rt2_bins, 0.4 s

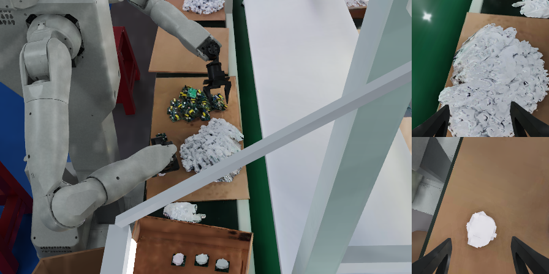R 293 -159 36, -15 42 -90, 94 33 0, 60. L 513 82 163, 13 -78 -61, -99 -17 0, 62. Camera 454 -1288 1386, 0 69 -72, 100 0 0

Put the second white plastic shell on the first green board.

0 128 134 115 128 128 128 81 128 128 128 128 128 128 78
